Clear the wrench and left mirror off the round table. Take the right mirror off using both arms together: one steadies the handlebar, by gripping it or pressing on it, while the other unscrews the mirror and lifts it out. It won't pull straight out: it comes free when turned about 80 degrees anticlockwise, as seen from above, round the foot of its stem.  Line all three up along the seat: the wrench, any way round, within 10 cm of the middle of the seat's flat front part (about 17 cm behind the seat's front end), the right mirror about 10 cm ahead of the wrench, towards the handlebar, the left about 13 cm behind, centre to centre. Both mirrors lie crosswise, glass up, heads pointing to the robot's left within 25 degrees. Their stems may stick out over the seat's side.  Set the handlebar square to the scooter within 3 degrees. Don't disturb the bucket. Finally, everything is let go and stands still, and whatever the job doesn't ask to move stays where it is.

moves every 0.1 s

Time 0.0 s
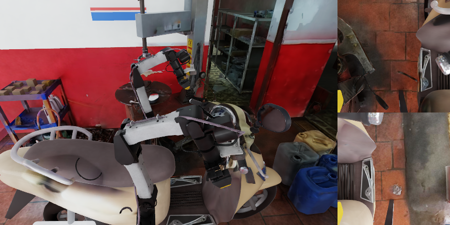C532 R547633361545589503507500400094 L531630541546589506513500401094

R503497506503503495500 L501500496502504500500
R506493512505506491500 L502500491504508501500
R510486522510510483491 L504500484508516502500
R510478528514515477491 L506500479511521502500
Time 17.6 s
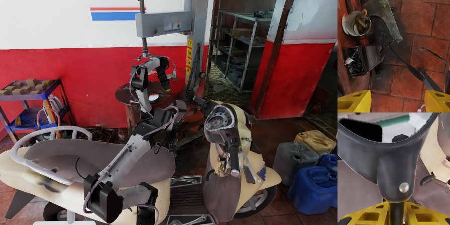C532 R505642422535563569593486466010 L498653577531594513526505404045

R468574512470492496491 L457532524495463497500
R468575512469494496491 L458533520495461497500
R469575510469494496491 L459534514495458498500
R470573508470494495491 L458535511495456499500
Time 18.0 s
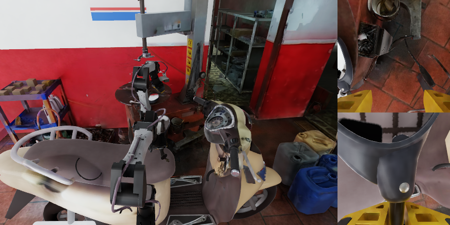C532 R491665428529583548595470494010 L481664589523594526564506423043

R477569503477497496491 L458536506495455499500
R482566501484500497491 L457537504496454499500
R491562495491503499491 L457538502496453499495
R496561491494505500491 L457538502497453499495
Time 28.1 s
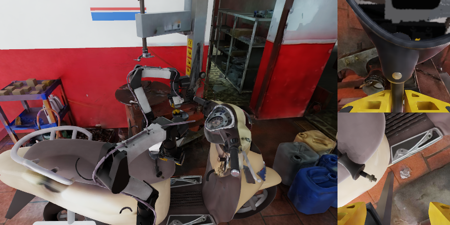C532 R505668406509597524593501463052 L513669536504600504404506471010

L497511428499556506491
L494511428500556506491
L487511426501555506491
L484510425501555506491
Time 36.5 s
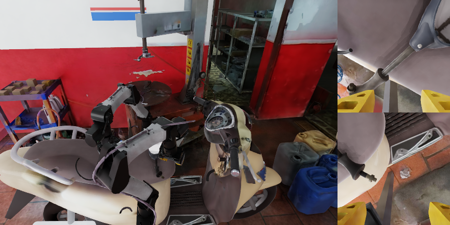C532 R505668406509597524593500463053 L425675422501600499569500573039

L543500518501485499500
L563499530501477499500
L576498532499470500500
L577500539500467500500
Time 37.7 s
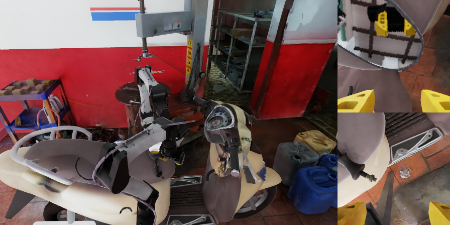C532 R505668406509597524593500463053 L488671467503600499461502592039

L546510568502446501500
L536511572502444501500
L529511573502444501500
L520512573502444502500
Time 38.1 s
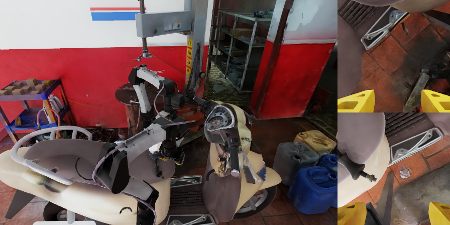C532 R505668406509597524593500463053 L503672491505600499414505551039

L513513572502444502500
L505514568501444502500
L500513565501444502500
L497512560500444502500
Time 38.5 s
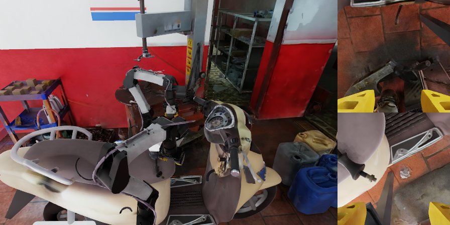C532 R505668406509597524593500463053 L506674515505600501401505490039

L495512556500443502500
L494512549499443502500
L494511545499443501500
L495510541499442500500
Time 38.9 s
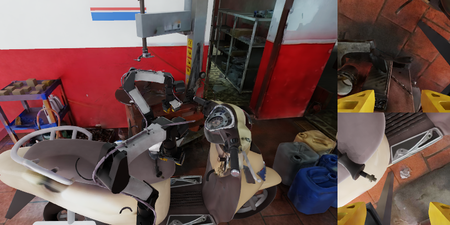C532 R505668406509597524593500463053 L505675530505600503420506440039

L494510539498441499500
L493511537498440499500
L492511536497439499500
L491512535497439499500
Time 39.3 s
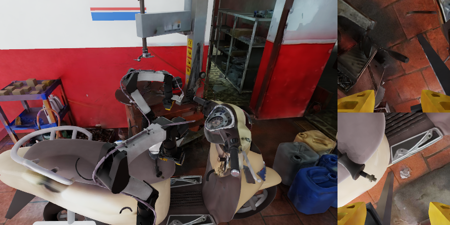C532 R505668406509597524593500463053 L503676545508599507477508403039

L490512535496438499500
L487512536496438498500
L485512536496438497500
L483512537496438496500
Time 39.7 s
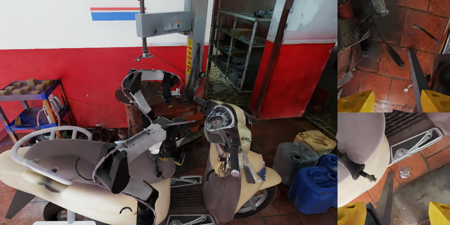C532 R505668406509597524593500463053 L500676555510599510532506406039

L481513537495438496500
L477513538495438495500
L474513538496438495500
L469512540497438494500
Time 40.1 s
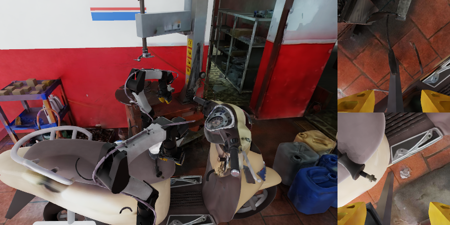C532 R505668406509597524593500463053 L492678569510598515587499450039

L464512542497439494500
L456512544498439493500
L452512545499439493500
L446510546500440492500
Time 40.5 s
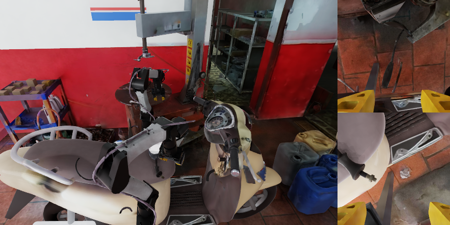C532 R505668406509597524593500463053 L478680583507597521599490512039

L441509546501440492500
L434506547503442492500
L429505545504443493500
L424506539505447493500
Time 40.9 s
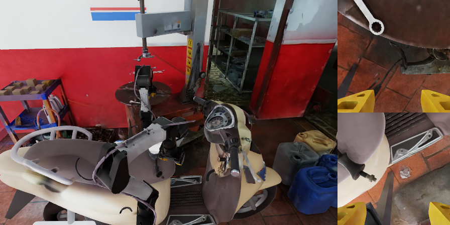C532 R505668406509597524593500463053 L458682596501596528572480566039

L423506534505451494500
L432506524504461496500
L443505518503469497500
L464505511501481499500
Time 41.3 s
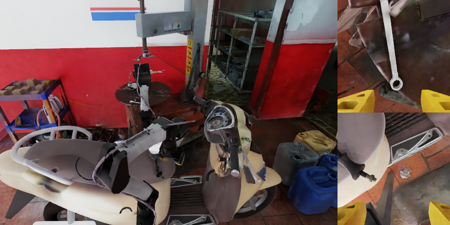C532 R505668406509597524593500463053 L439683603494595532539473588039

L479504508500489500500
L488504505500494501500
L489504505500496501500
L489504504500497501500
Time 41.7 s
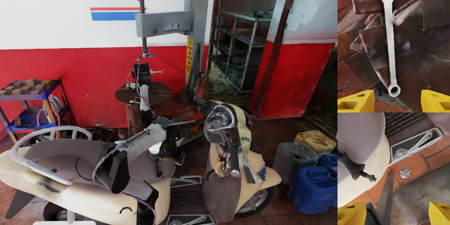C532 R505668406509597524593500463053 L437683603494594532534472590039

L489504504499497501500
L491504503
L494502502
L496501501
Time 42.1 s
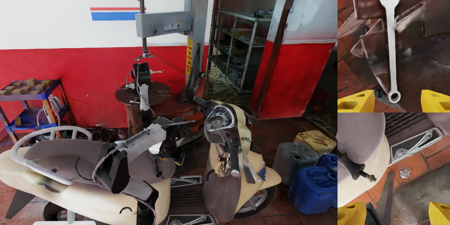C532 R505668406509597524593500463053 L436684604493595531533473590039

L497500500
L498500500
hold
hold
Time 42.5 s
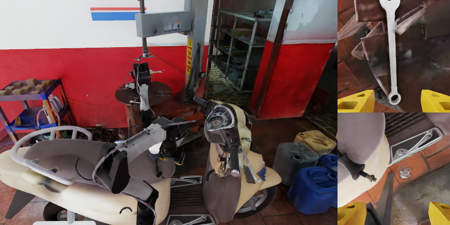C532 R505668406509597524593500463053 L435684604492595531533473591039

hold
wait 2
L498510503493500498500
L496520506486500496500
L495528506480500494495
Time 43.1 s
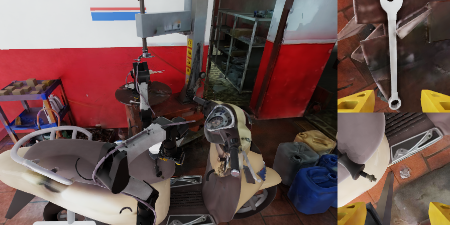C532 R505668406509597524593500463053 L434687606495597522531481593038

L496530505479501494495
L496527506482501495500
L497523506485501496500
L498517502489501496500
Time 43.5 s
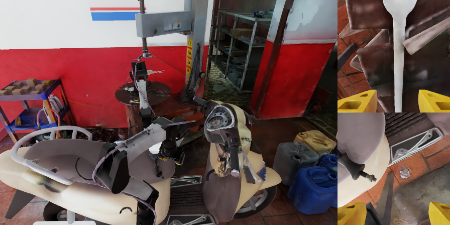C532 R505668406509597524593500463053 L432696609500600502530498595034

L499514499494501498500
L500512498497502499500
L502512497
L502514496
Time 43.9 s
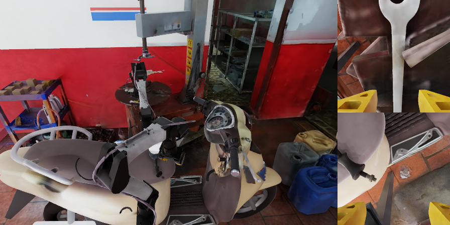C532 R505668406509597524593500463053 L432699610501600499530501595034

L502514495
L503512492497502499500
L504514490496502499500
L504516489496502498500
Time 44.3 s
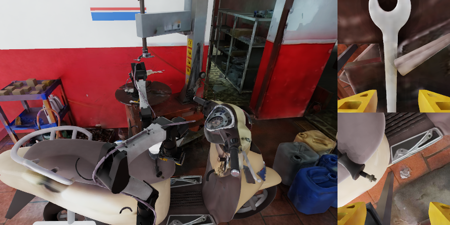C532 R505668406509597524593500463053 L431700612500600501530499595034

L505517488495502498500
L505515486495502498500
L505512487496501498500
L505511487496501498500
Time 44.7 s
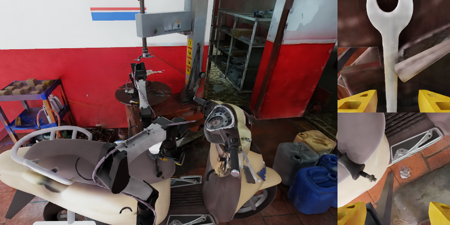C532 R505668406509597524593500463053 L431702611501600501530499595034

L505510488496501498500
L505509488496501498500
L504507491497501499500
L502504494
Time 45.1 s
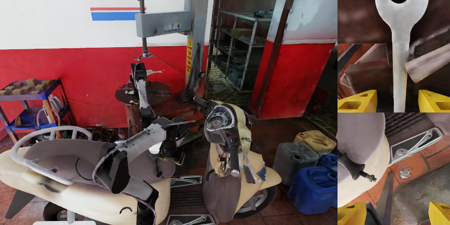C532 R505668406509597524593500463053 L432704609501600498530501595034

L502503496
L502503496
L502503496
L502503496
L502503496
L502503496
L502503496
L502503496
L502503496
L502503496
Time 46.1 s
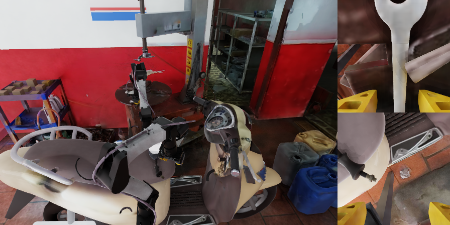C532 R505668406509597524593500463053 L432704609501600499531501595034

L502502496498501499480
L502501496498501499480
L501501497499500499476
L501501498499500500485
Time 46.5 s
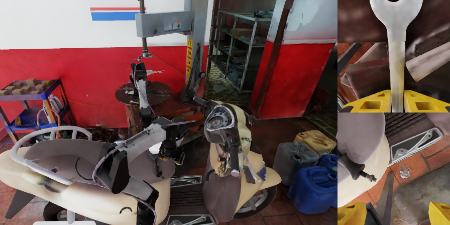C532 R505668406509597524593500463053 L432704609501600498532501595010

L501501498499500500491
L501501498499500500491
L501501498499500500491
L499495494
L498489490
L497475488
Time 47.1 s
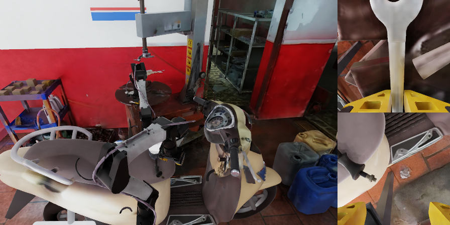C532 R505668406509597524593500463053 L432703607502600496532503595010

L495460489
L494462499504500501491
L493466512509500503491
L493473517510500503491
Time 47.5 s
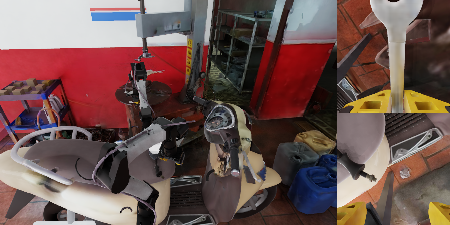C532 R505668406509597524593500463053 L432700601504599490532508595010

L494475516509500503491
L494475516509500503491
L494475516509500503491
L495479514508500502491
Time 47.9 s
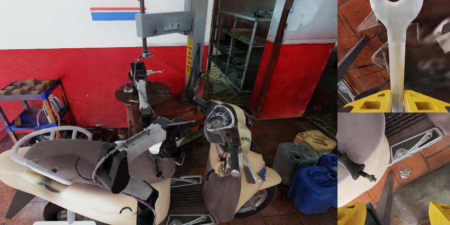C532 R505668406509597524593500463053 L431696603502600495532504595010

L497486509505500501491
L499496504
hold
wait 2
L520492492500510500491
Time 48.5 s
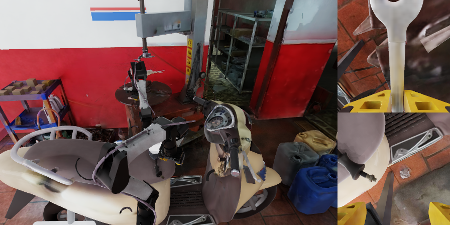C532 R505668406509597524593500463053 L431693605502600498532501595010

L539483483499520500491
L561480472499532500491
L575483467499540500491
L577493460498544500491
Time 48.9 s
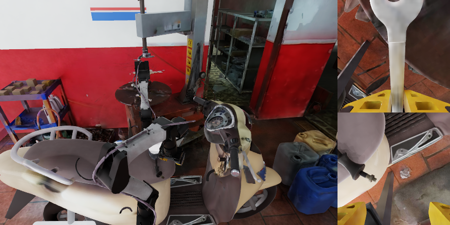C532 R505668406509597524593500463053 L449685599501600500560500580010

L574499456497545500491
L570502450497547501491
L568503446497548501491
L562503440497550501491
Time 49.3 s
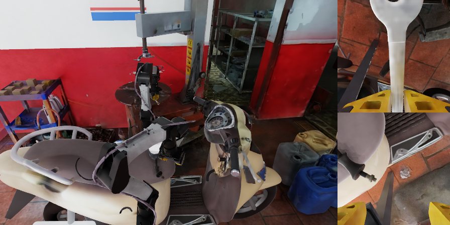C532 R505668406509597524593500463053 L473682585500600500592500539010

L557504437497551502491
L550504433497553502491
L546504430497555502491
L536504427497556503491
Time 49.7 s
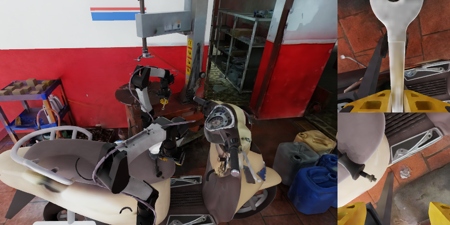C532 R505668406509597524593500463053 L493680565500600500598500480010

L529504425498556503491
L518505425498556503491
L511504426499556503491
L504505428499556504491
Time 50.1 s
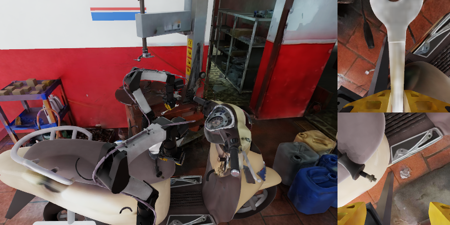C532 R505668406509597524593500463053 L502678540501600501566500425010

L501505430499555504491
L498506431500555505491
L496506432501555505491
L493505430501554504491
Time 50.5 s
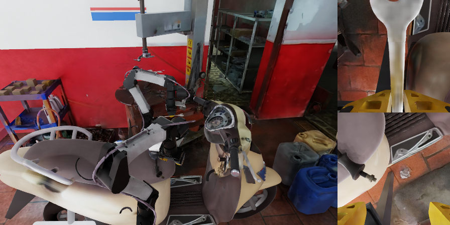C532 R505668406509597524593500463053 L504677516500600500507500400010

L491503429502554504491
L487500426502553502491
L483499425501552501491
L473501427501548501491
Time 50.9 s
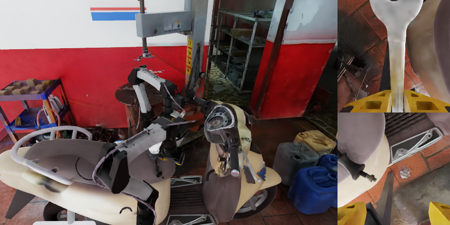C532 R505668406509597524593500463053 L500676491499600502448501415010

L467502428502545501491
L461504429501541500491
L458506430501538500491
L454508434501534500491
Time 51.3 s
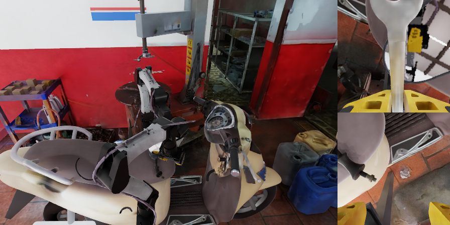C532 R505668406509597524593500463053 L487676466499600503414501449009

L451511435501532500491
L447516439501528500491
L445520442501526500491
L456534457501519500491
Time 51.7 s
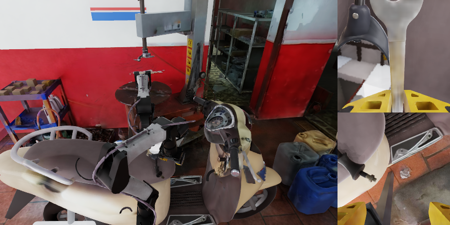C532 R505668406509597524593500463053 L470680445500600502402501479009

L467545469501513500491
L482546487503507500491
L490544501505504500491
L494539510506502499491
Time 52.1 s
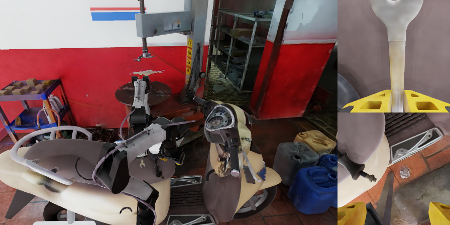C532 R505668406509597524593500463053 L465690437501600498401500486009

L495534511506502499491
L494528510506502500491
L494525510506502500491
L494521509506502500491
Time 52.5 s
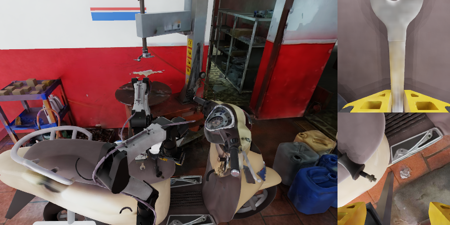C532 R505668406509597524593500463053 L465694437501600499401501486009

L494519510505502500491
L494517509505502500491
L494517509505502500491
L495516509505502500491
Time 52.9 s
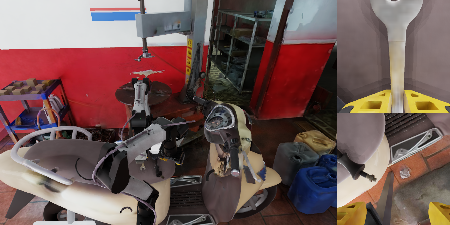C532 R505668406509597524593500463053 L465695437501600500401501487009

L495516509505502500491
L495513508504502499491
L497508505
L499503502
